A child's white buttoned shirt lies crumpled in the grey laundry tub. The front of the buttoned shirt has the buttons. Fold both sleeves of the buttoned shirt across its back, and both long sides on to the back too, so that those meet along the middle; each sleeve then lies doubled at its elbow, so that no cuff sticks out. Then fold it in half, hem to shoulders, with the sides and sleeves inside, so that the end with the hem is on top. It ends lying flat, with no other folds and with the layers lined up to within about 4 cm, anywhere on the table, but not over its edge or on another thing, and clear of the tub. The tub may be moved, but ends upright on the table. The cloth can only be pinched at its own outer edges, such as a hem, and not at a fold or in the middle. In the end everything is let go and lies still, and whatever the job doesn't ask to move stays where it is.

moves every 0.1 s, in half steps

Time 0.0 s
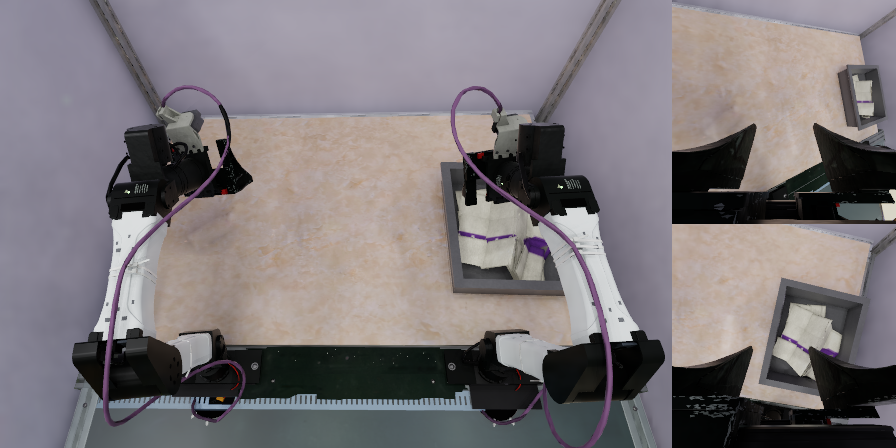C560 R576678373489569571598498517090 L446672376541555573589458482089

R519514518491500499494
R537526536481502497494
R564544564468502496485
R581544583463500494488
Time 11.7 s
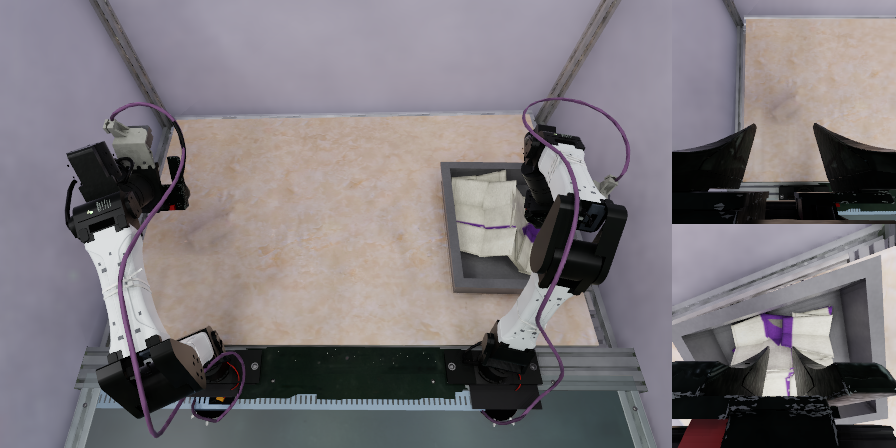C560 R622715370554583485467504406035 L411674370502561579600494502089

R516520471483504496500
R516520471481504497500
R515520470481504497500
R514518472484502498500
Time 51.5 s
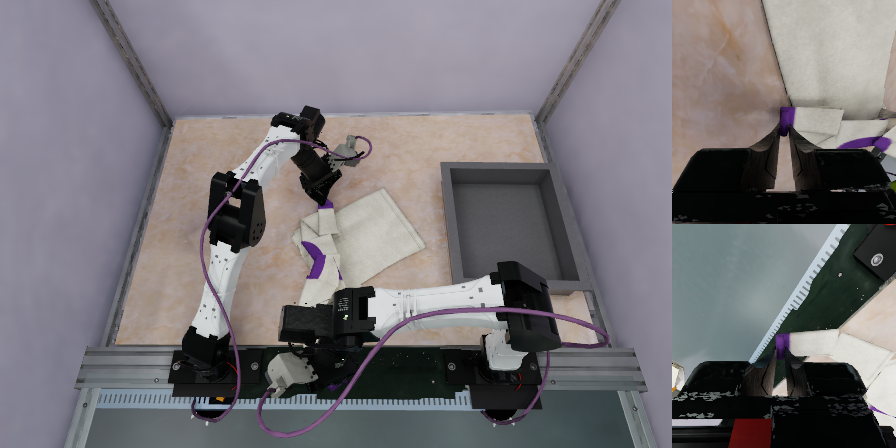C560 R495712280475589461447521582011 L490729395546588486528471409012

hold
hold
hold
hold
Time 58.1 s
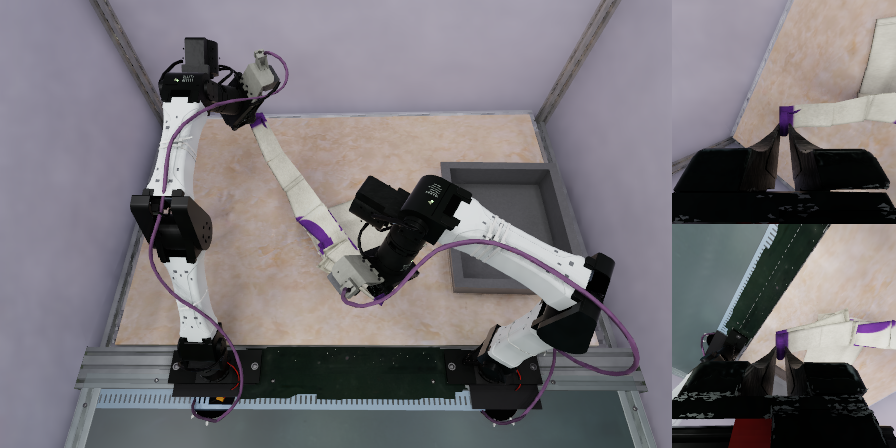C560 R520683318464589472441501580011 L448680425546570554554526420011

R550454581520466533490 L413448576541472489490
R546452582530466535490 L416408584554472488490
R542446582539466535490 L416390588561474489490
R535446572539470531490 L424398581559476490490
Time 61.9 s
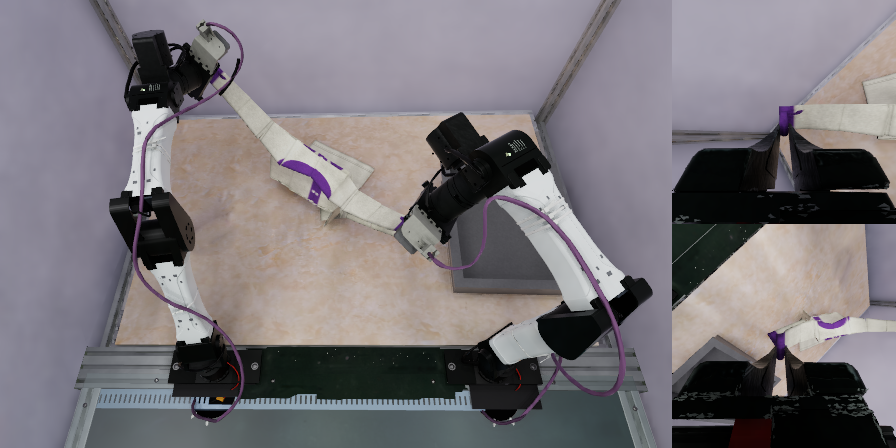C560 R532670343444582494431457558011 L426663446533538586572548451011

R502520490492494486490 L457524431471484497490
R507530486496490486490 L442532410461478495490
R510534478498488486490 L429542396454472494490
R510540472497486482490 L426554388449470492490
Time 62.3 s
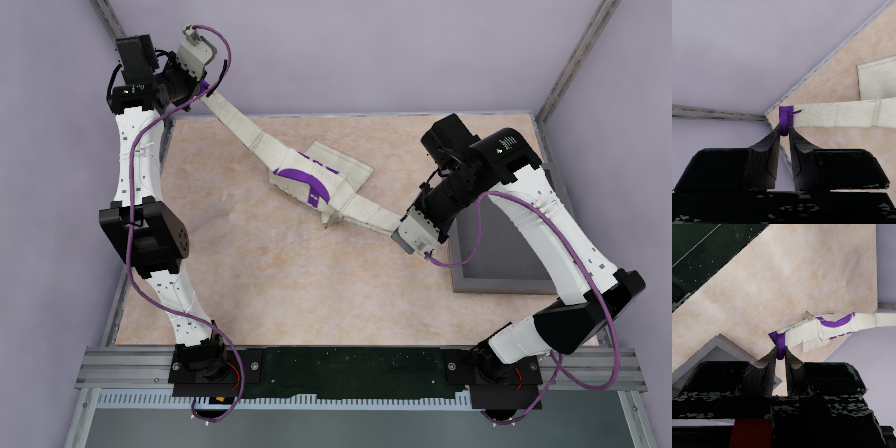C560 R532673343448585490428462557011 L418664433526550583577541451011

R510538472500486485490 L428568383444470491490
R510538472503486488490 L431574379440470491490
R512544473498486481490 L435580373441470490490
R509544476492486477490 L439580367443468490490
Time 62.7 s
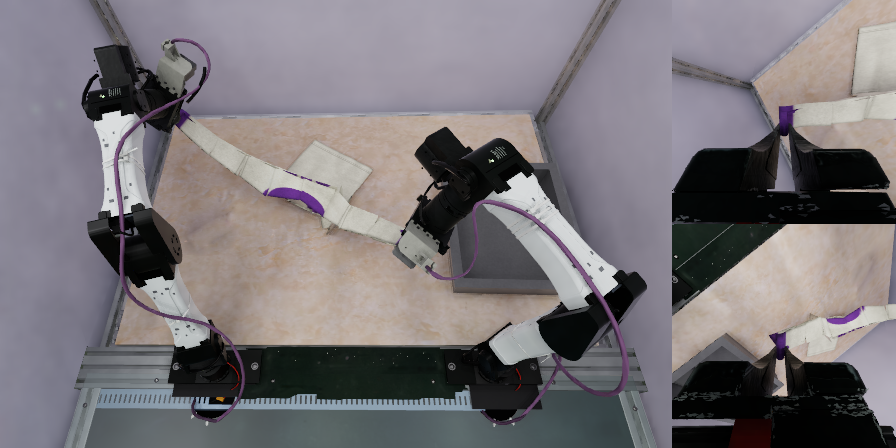C560 R533678339453587487422466553011 L407672417516568571585527455011

R508558479484486472490 L448588355451468488490
R513580475472488466490 L454590348459468490490
R518602471464490461490 L464604339469468489490
R520612465460490458490 L465604343477468492490
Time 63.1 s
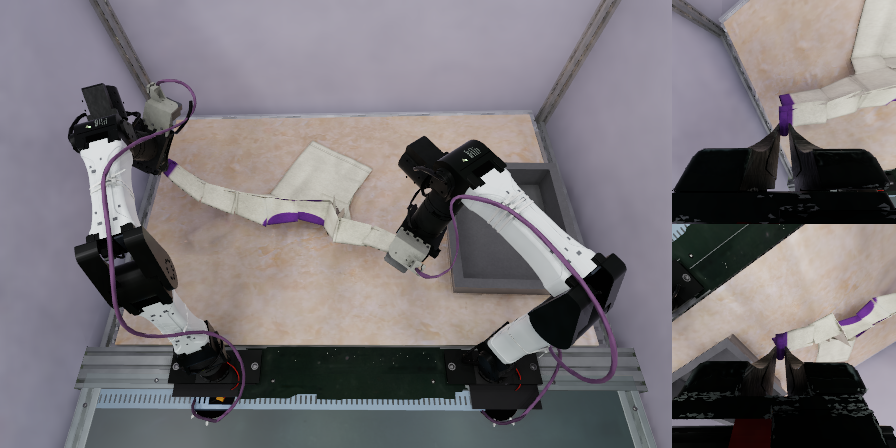C560 R533687338464590476417480553011 L400687391509582557593514465011

R521614463460490458490 L467608351484470494490
R522612460460490458490 L463602363492470497490
R522612460471492469490 L461604369494470496490
R521610463482492479490 L463606368492470497490
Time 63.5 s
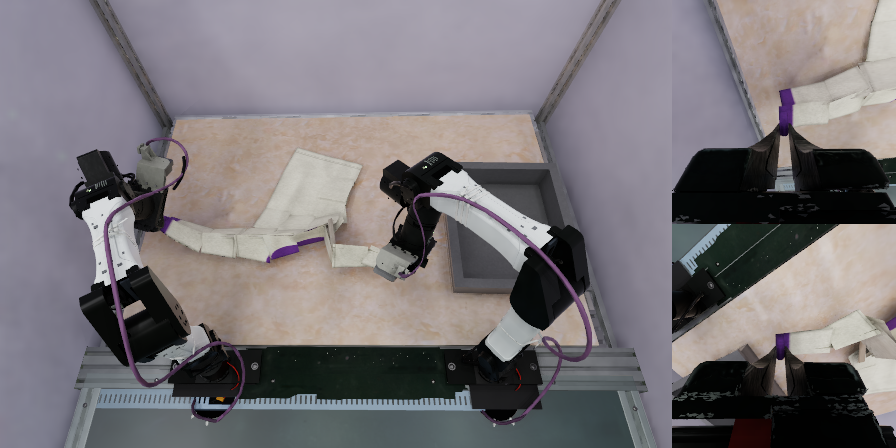C560 R534702334478589460414502551011 L397702367503586552597509479011

R520610465493492488490 L463606368492472497490
R514606472499492494490 L465608367490476498490
R510594478503490497490 L470600378492480497490
R507584482506490498490 L476590393492486497490
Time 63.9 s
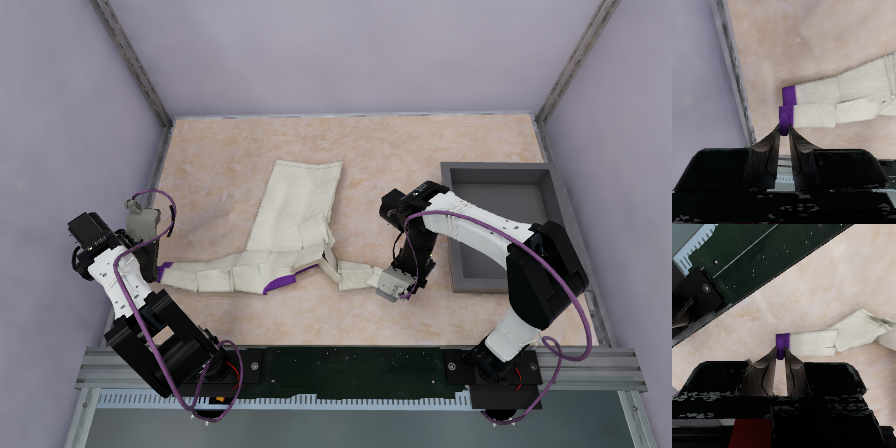C560 R537720328483587455414509550011 L391721340493589545600507500011

R503562488506492498490 L484568426496494495490
R504548489506492498490 L491550449498500494490
R505530491503494497490 L498528481500506496490
R509518490500494496490 L505516496502510495490
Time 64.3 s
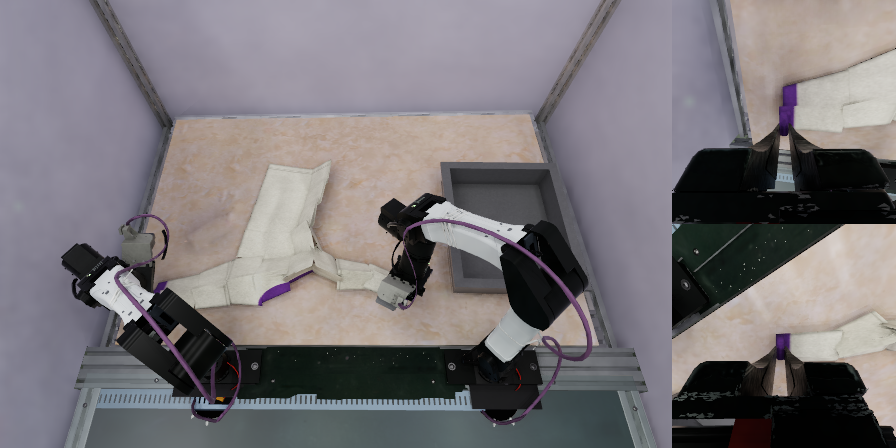C560 R537726328482589457413505549011 L388727331491590543600508505011

R510512487498494494490 L509510505502510495490
R513510484497494493490 L511510504501508493490
R514508483496496491490 L512510503501506491490
R515508480496496491490 L512512502501506491490
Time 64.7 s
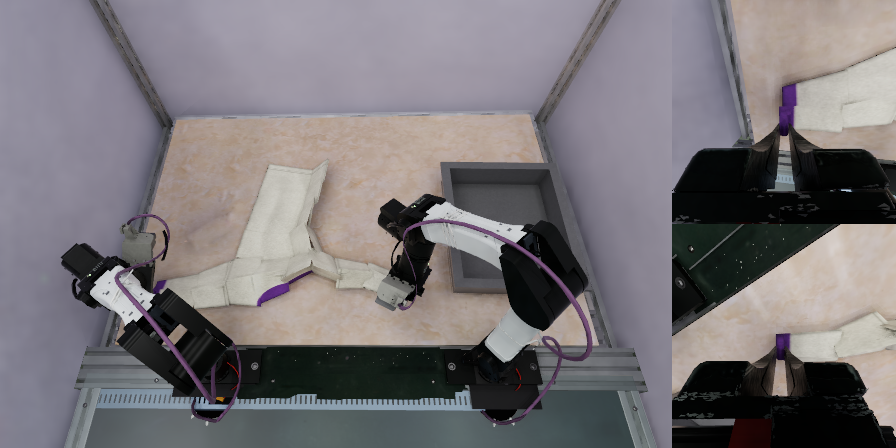C560 R536727329481589458413505548011 L388727332490589544600509503011

R514508483496496491490 L512512502501504491490
R512504486495498493490 L510512498499502492490
R508500492 L510510498497500493490
R508500492 L506506498
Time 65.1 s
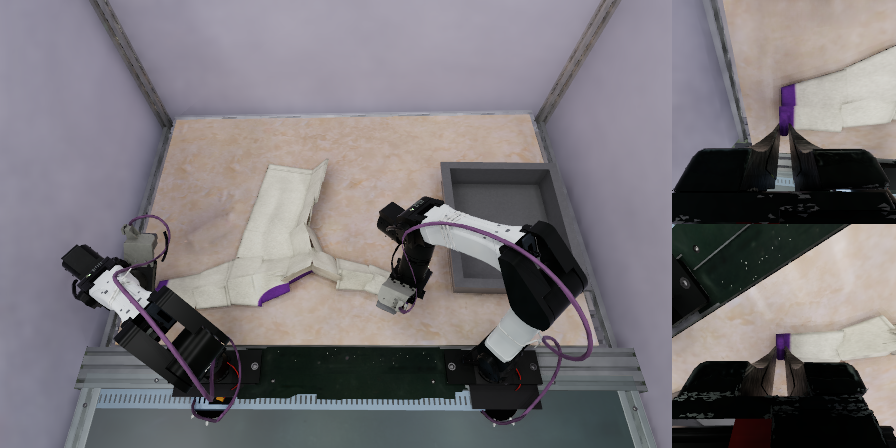C560 R537728327484589457412507547011 L389728332494589545600506502011

R507500495 L504502498
R505500496
hold
hold
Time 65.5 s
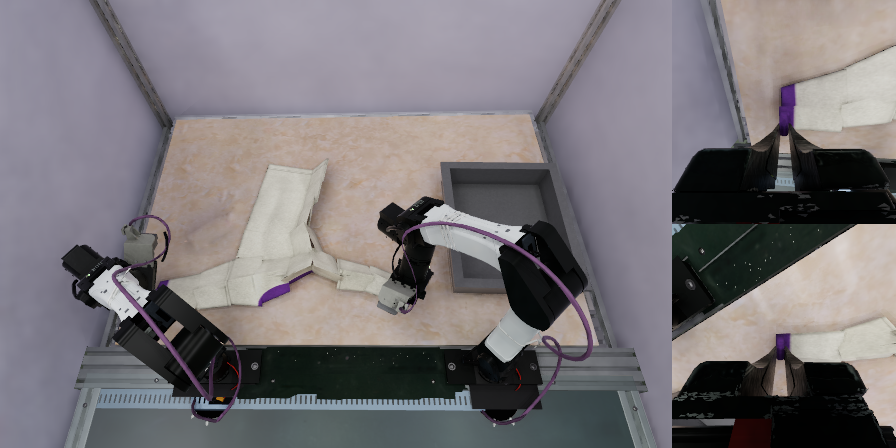C560 R538727327485589456412508547011 L389729332494589544600506502011

hold
hold
hold
hold
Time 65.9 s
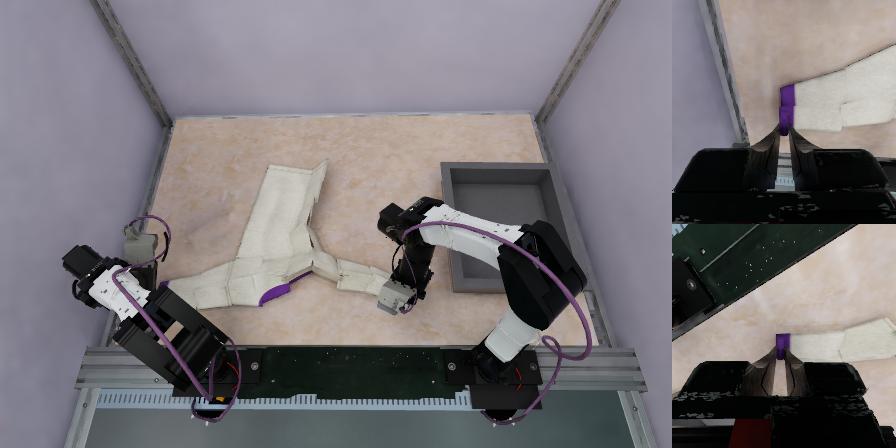C560 R538728326486589456412509547011 L389729332495590544600505502011

hold
hold
R499508503497500508490
R499518503493502514490
R498524501490502517490
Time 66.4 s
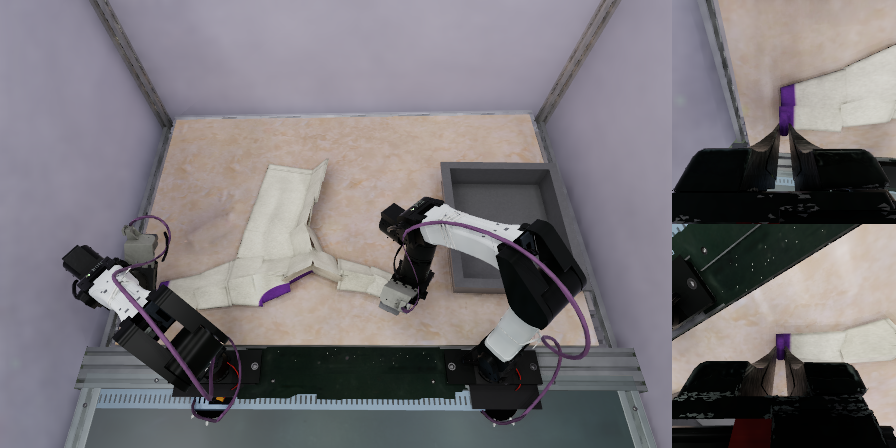C560 R539728326485588455412509546011 L389729332495590544600505502011

R494526501490504522490 L496498500
R486518504493502520509 L496498500
R482510503497502519500
R481496506503504512526
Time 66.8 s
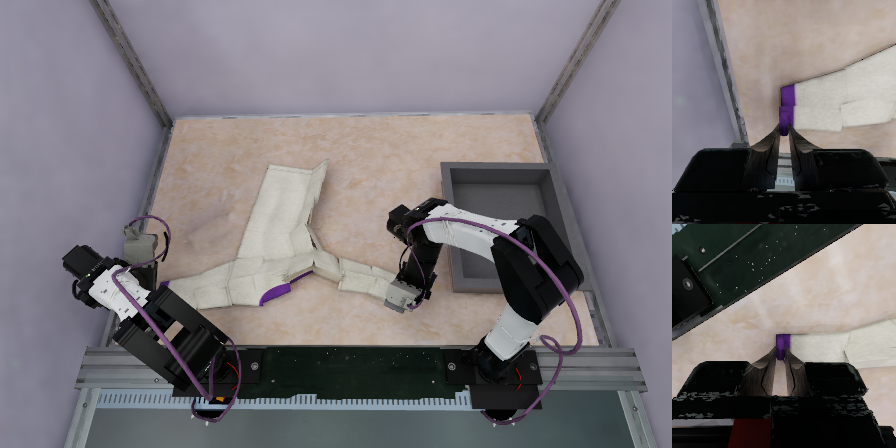C560 R540732326480585451412507547015 L389729332495590544600504502011

R483486507506508508525
R485462506513520505522
R484438509519532503505
R484420513524558496500
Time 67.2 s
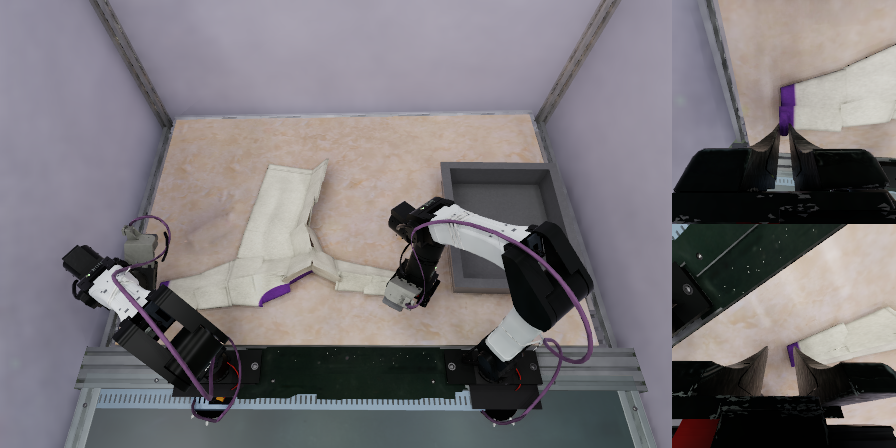C560 R539727327476587457416504554040 L389729332495590544600504502011

R486416513524578490500
R487432514518608481500
R485448522515630478500
R482462529512650477500
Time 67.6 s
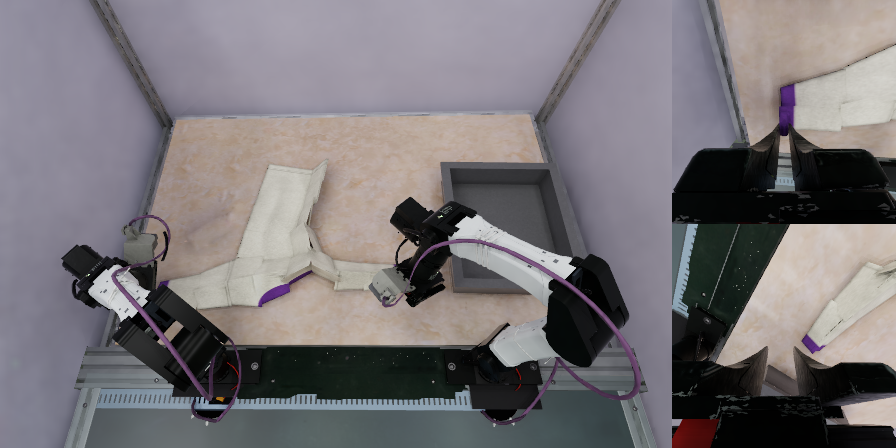C560 R539718326471592473441505581040 L389729332495590544600505502011

R482472534510662478500
R482478534512670482500
R483478536515676485500
R482478534518680492500
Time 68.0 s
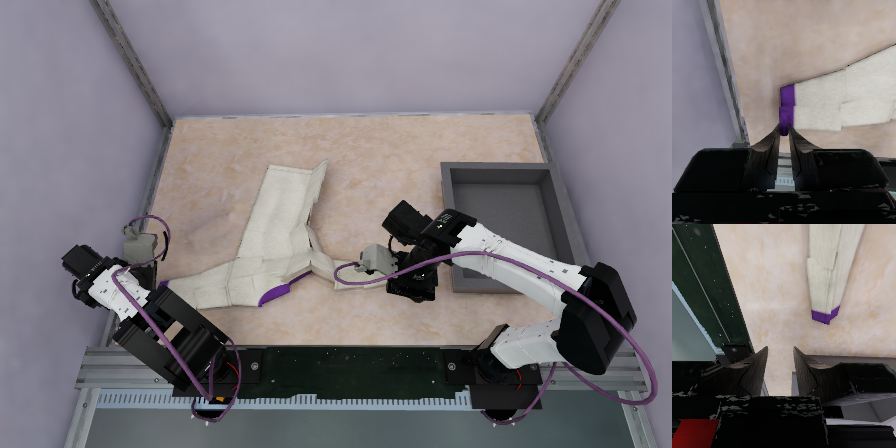C560 R539716327479598497517507598040 L389729332495590544600505502011

R483480531523684499500
R482482529528686503500
R485488526532688508500
R489492524534690509500
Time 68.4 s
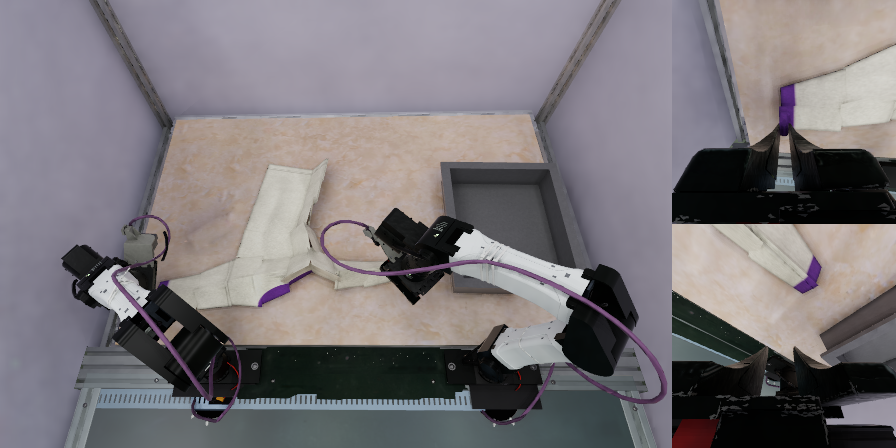C560 R540716328492598516580497560040 L389729332495590544600505502011

R492496523535690511500
R498504520535680511500
R502514519534670507500
R502528519529640507500
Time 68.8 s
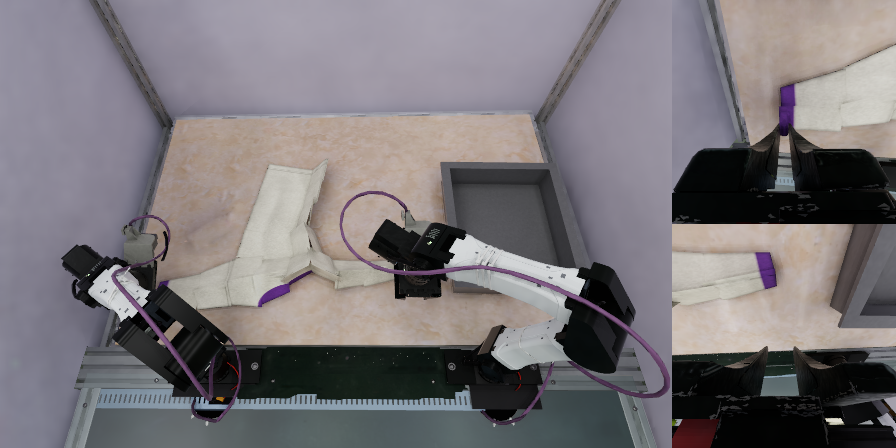C560 R540717328509596525599494491040 L389729332495590544600505502011

R502538519526610504500
R501536522524572505500
R495528524522542506500
R489514524520522507500
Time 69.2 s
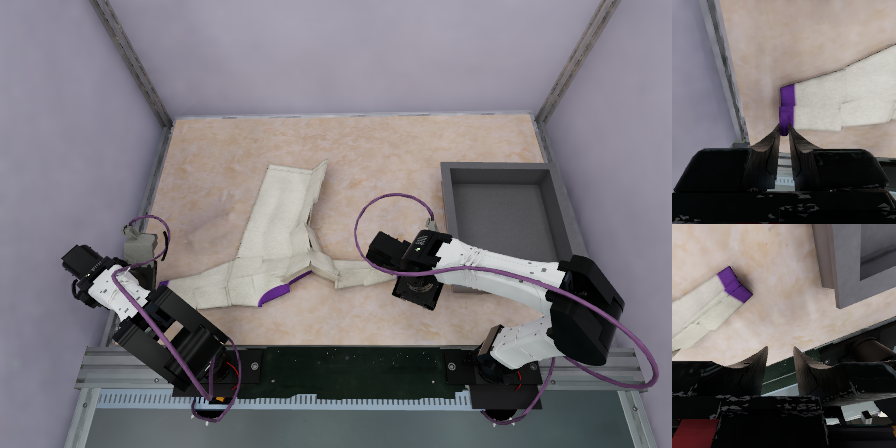C560 R543723327520595524590492457040 L389729332495590544600505502011

R485504526518512507500
R483498527516508506500
R484498524516506506500
R486498523515504504500
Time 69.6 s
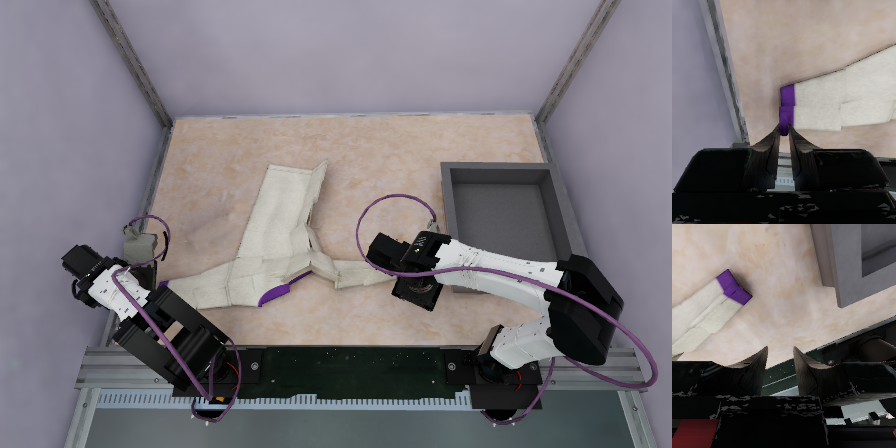C560 R542723327520595524588493454040 L389729332495590544600505502011

R486496523515504504500
R489496520512502503500
R491498515510502502500
R495498509507500501500
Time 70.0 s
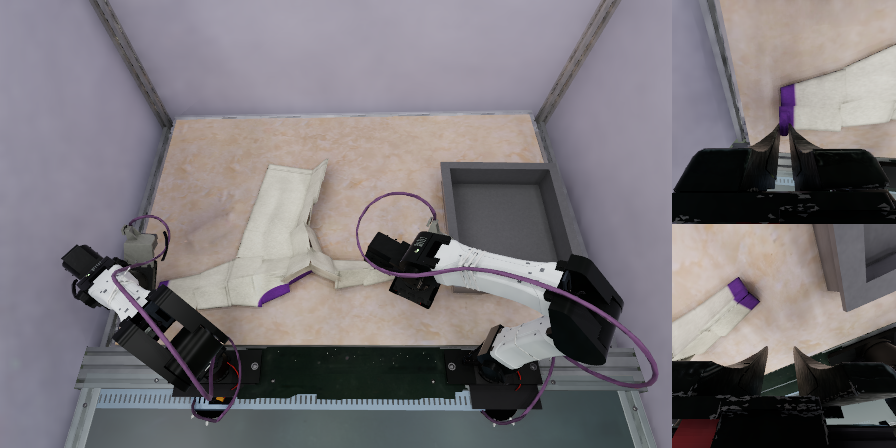C560 R541723330519594529588497452040 L389729332495590544600505502011

R497498503
hold
hold
hold
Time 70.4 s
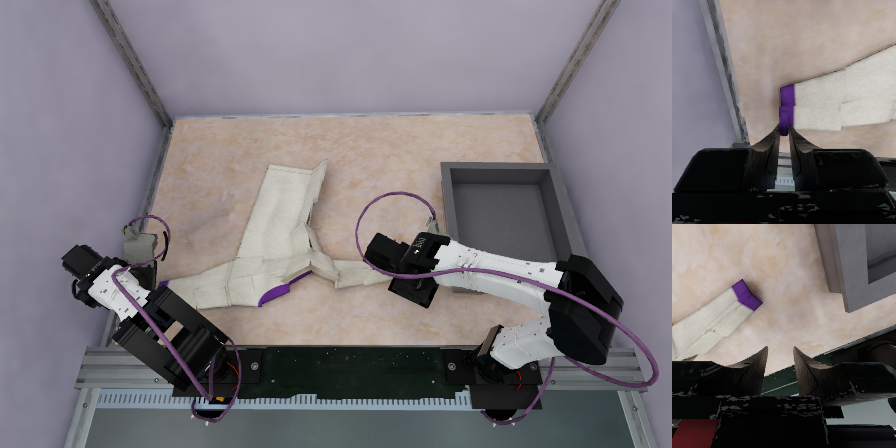C560 R540723330519593531588498452040 L389729332495590544600505502011

R500498511502484499500
R499494524506468498500
R497490545514446496500
R495486559518430497500
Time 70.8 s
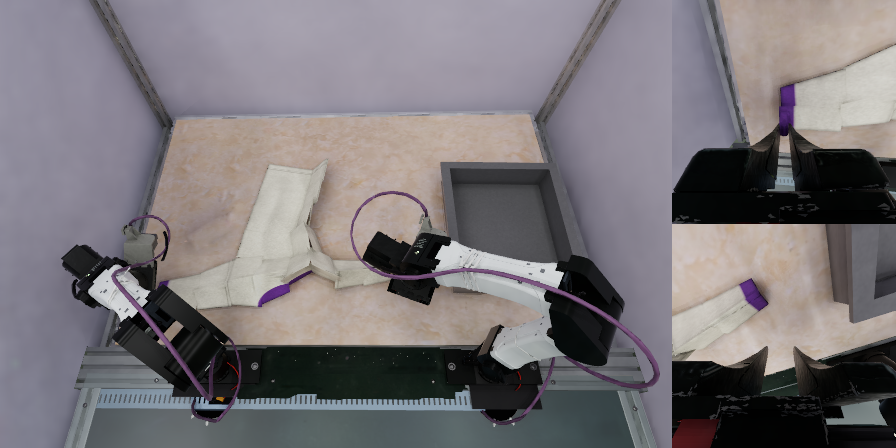C560 R540723332516593534593498462040 L389729332495590544600505502011

R495484574523422497500
R492484584523420497500
R491490585521430498500
R486496580517442499500
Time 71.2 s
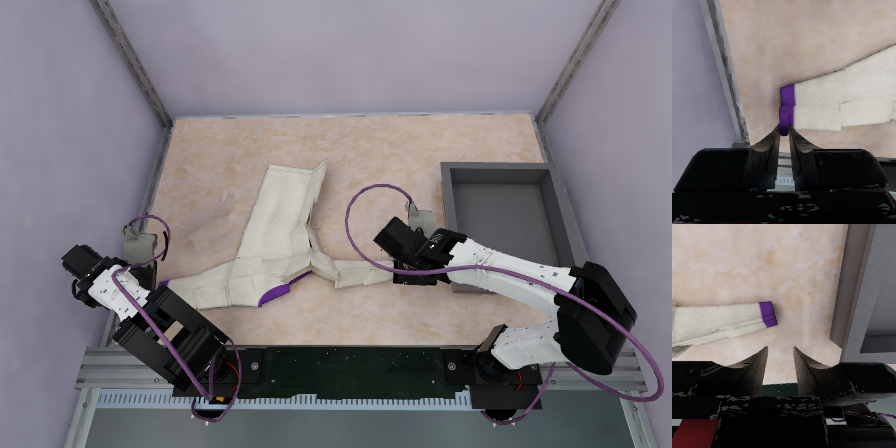C560 R541722342506589545600497493040 L389729332495590544600505502011

R481498563512458502500
R479502548506470504500
R480504530502480506500
R485502520501486506500
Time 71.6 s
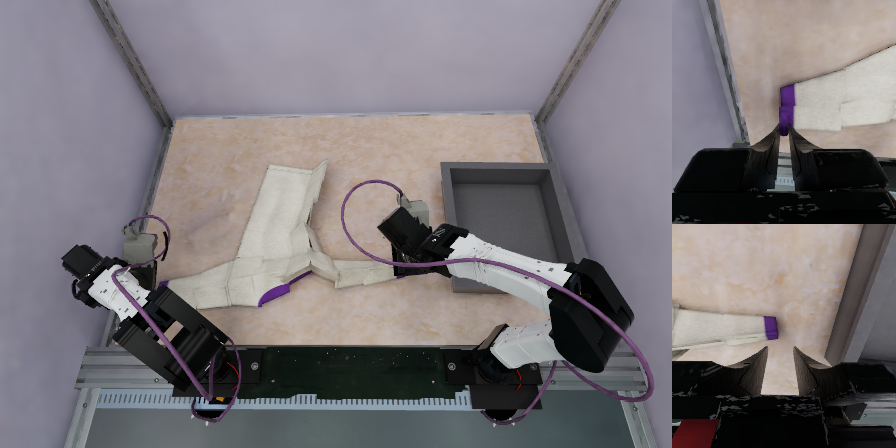C560 R540723349500587549600495508040 L389729332495590544600505502011

R484498513501490508500
R487498510501492506500
R488498507501494506500
R488498507499496507500
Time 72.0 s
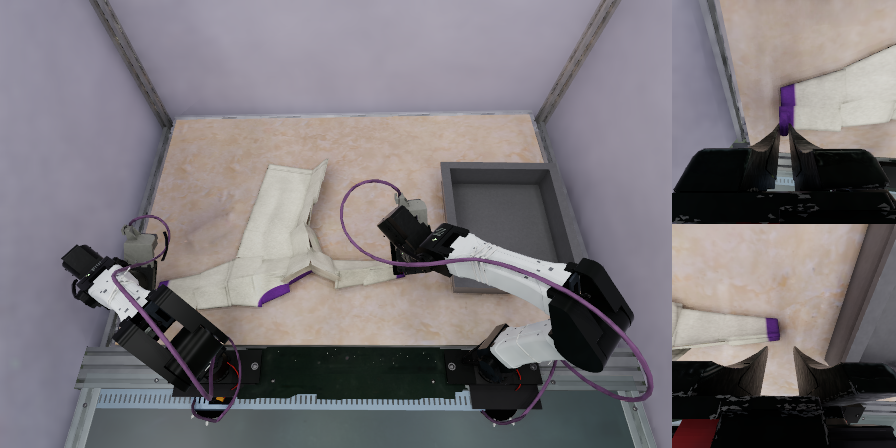C560 R539723350499587550599496511040 L389729332495590544600505502011

R490498507501496506500
R493498505
R494500502
hold
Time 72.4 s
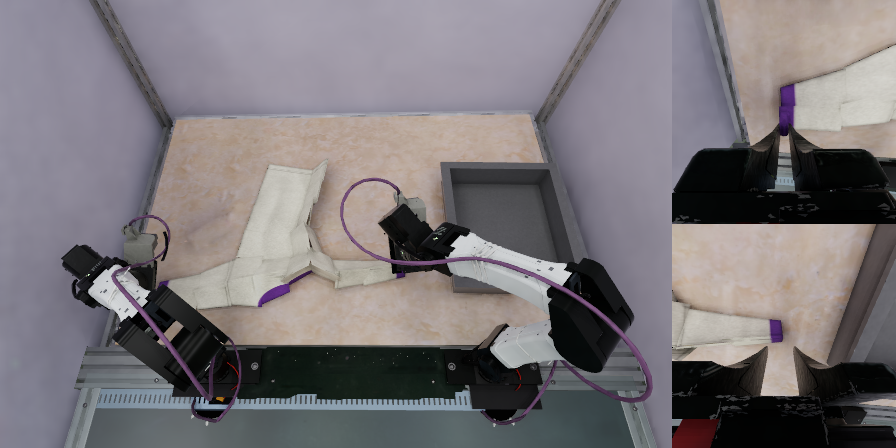C560 R538722351495587550599498512040 L389729332495590544600505502011

hold
hold
hold
R498520501
R494538502500496500500
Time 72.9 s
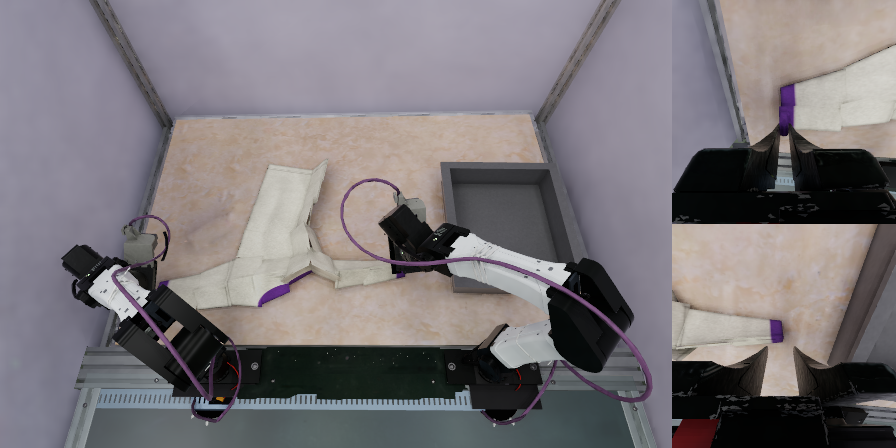C560 R538724351495587550599498513040 L389729332495590544600505502011

R494552502
R493552503
R491542508
R488534512504498505500
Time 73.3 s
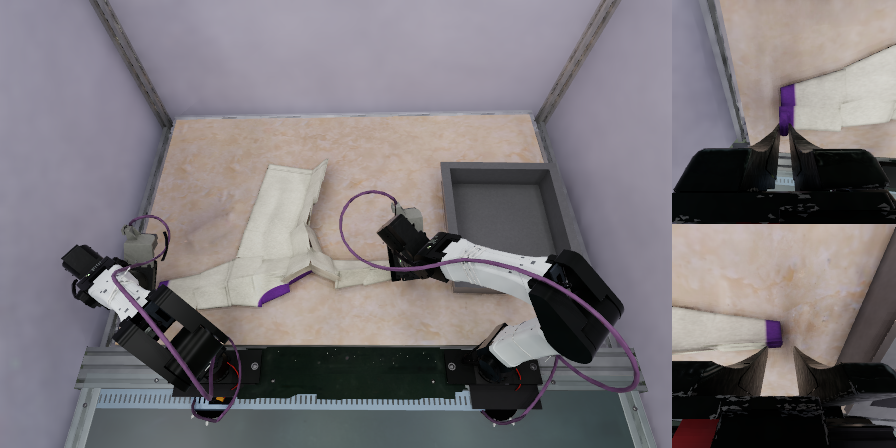C560 R538732350496587548599497514040 L389729332495590544600505502011

R488526512504498505500
R492524508
R493514505
R497508503
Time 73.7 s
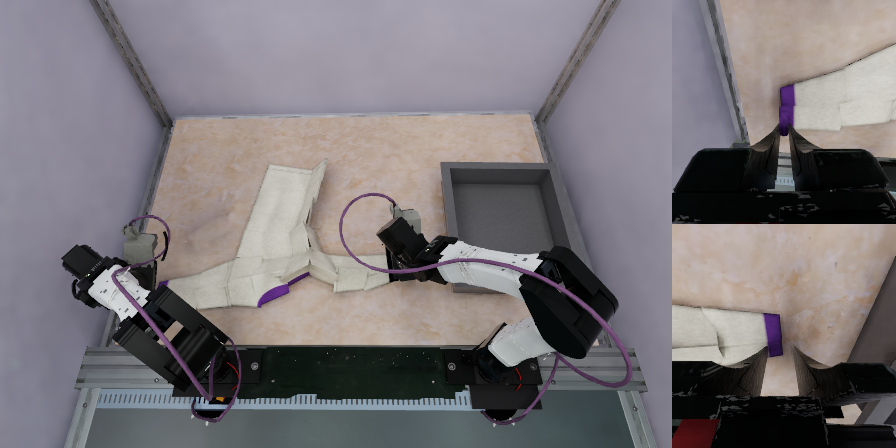C560 R537735351494586550599499515040 L389729332495590544600505502011

R499508498
R501508497
R502508495498500496460
R502508495497500497460
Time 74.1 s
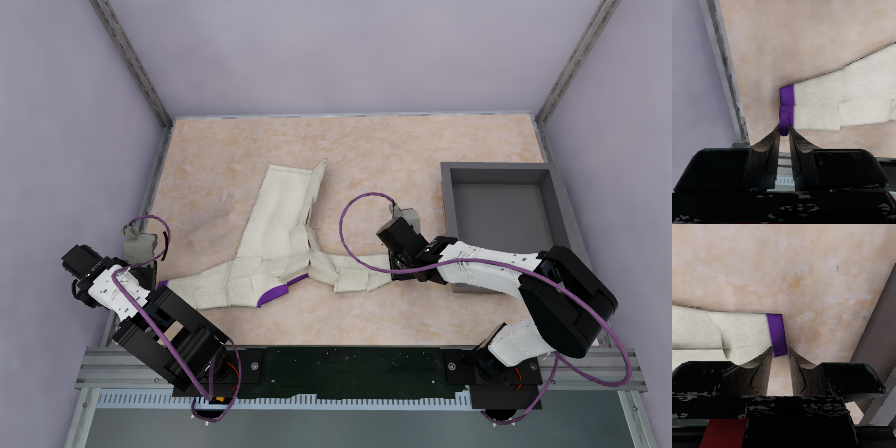C560 R537735352493586551599499515019 L389729332495590544600505502011

R504508494497500497475
R503508492495500498487
R502508490495500498487
R502506490495500498487
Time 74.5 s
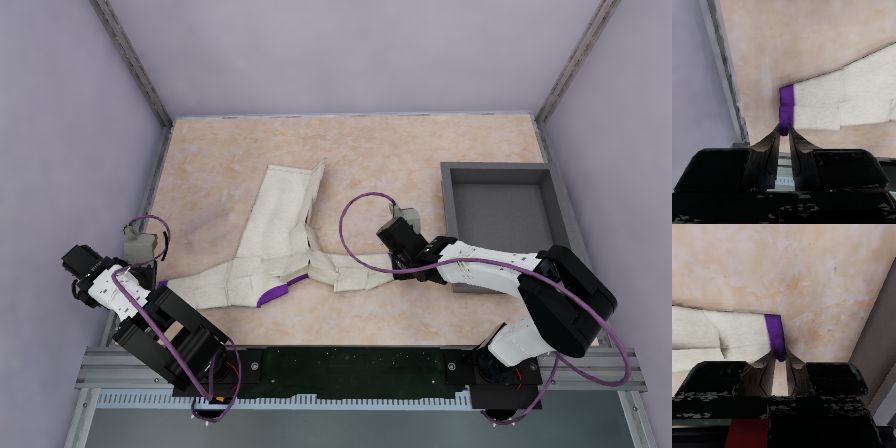C560 R537735352493586551599499514013 L389729332495590544600505502011

R503506492
R503506492
R503496492
R502486490
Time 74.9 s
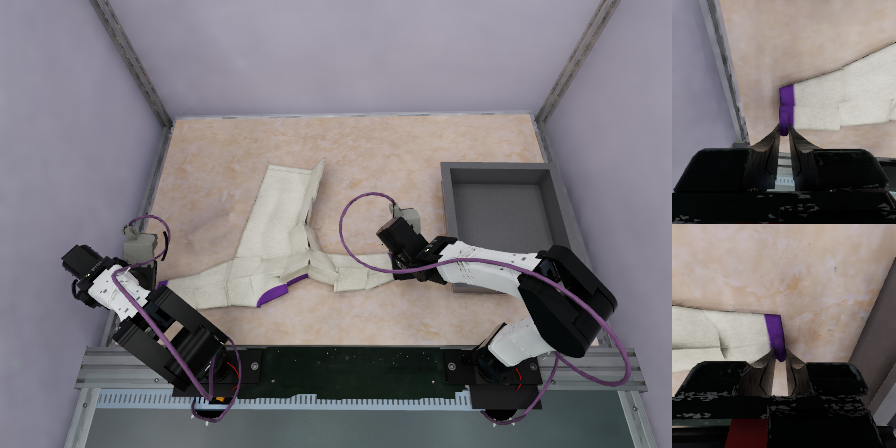C560 R537735352493586551599499515013 L389729332495590544600505502011

R502486490
R502488490
R503488492
R502488495
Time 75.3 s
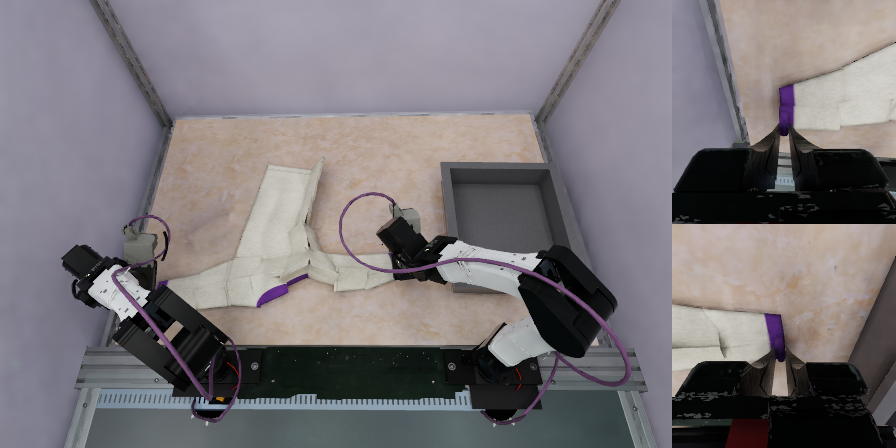C560 R537735352494586551599499515013 L389729332495590544600505502011

R502488495
R502488495
R500488496
R498488501
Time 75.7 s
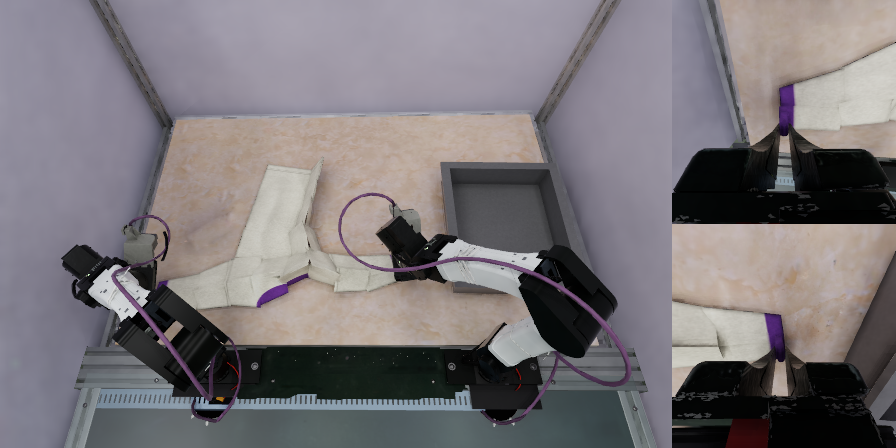C560 R538735350496588548599497515013 L389729332495590544600505502011

R495488504
R494490507506500504490
R491490510506500504490
R491490510506500504490
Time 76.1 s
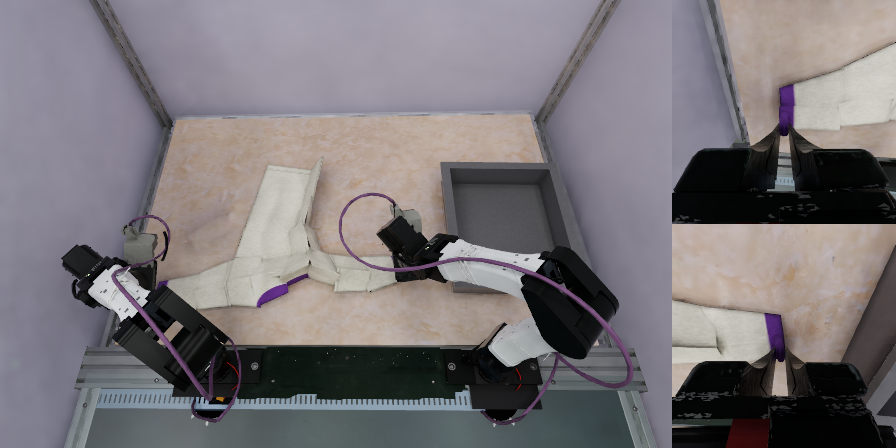C560 R539734350496588547599497515013 L389729332495590544600505502011

R491492510506500504490
R491494510506500504490
R491494510506500504490
R493494509
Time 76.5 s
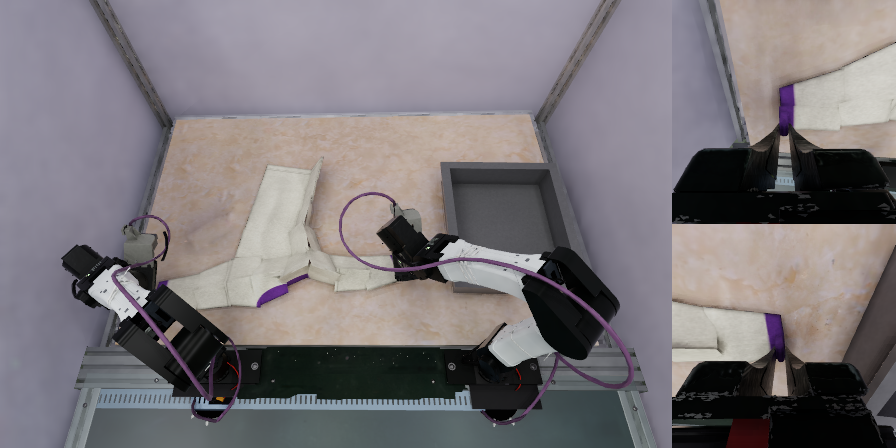C560 R538734350495587548599497515013 L389729332495590544600505502011

R496496506
R498498505
hold
hold
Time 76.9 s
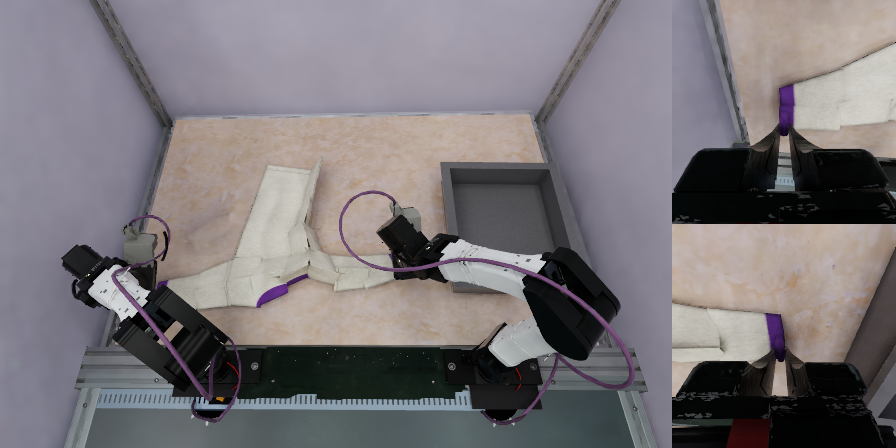C560 R537733351494587550599499515013 L389729332495590544600505502011

hold
R504502498
R504502498
R504502498
R504502498
R503480501 L502478504502500499490
R504458505 L501456508
R506424524506502499490 L504424529510502498490
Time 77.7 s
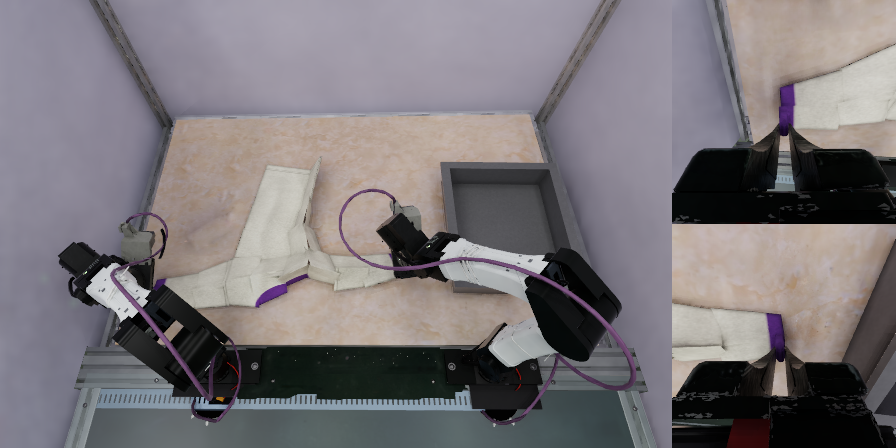C560 R537730352494586550599499514012 L387725333493589545600507502011

R508400540513502501490 L513406546515502496490
R518392566523502497490 L527398578525502492490
R528394586528504494490 L538396603534502488490
R534398601532504493490 L543396625541502484490
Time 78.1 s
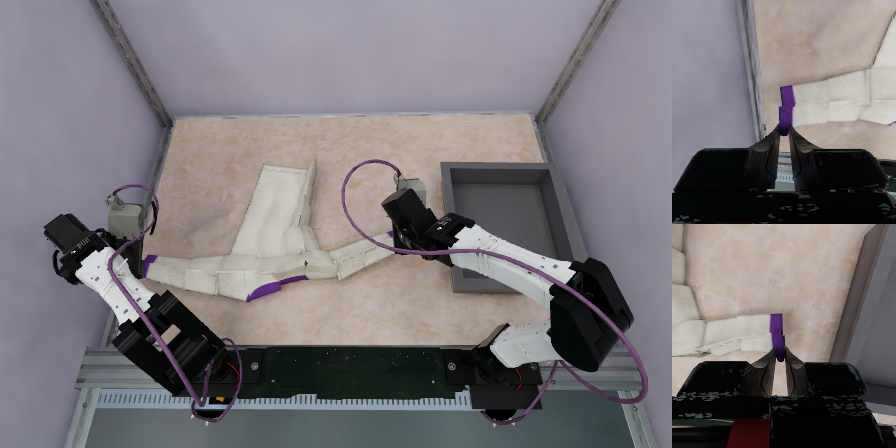C560 R536713363492578562599501512012 L387709345492583555600510500011

R532396610535502491490 L539398636545498483490
R529392618541502493490 L532398645549498481490
R522386628544502496490 L525394655550498485490
R518388634547502497490 L521388656553498486490
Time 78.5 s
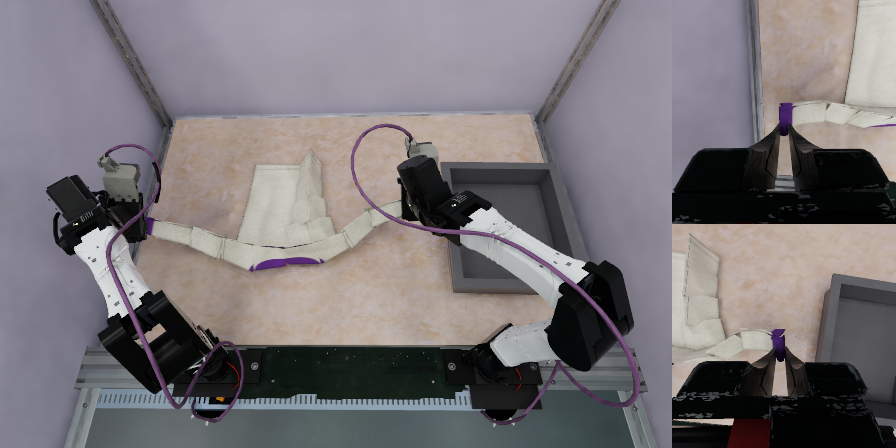C560 R541697379494565576600498510012 L390695366496571571600505501011

R517388636546502496490 L519380662556498489490
R515386637547502497490 L518376660558498488490
R514380640548502499490 L515372661559498490490
R514376640550502500490 L515368661559500490490
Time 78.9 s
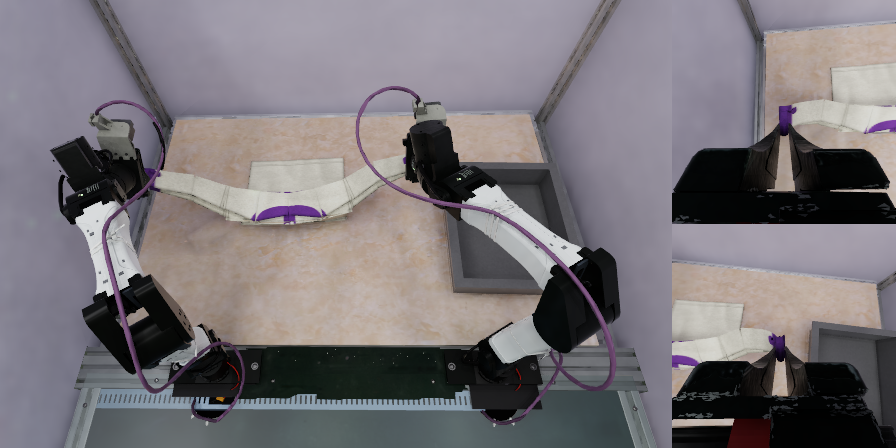C560 R543681399497548588600496506012 L392681388498553585600501502011

R514376640550500500490 L517364660560500492490
R511374637550500500490 L516362659560500494490
R511372637550498500490 L515358657560498494490
R508368636553498501490 L512356656561498496490
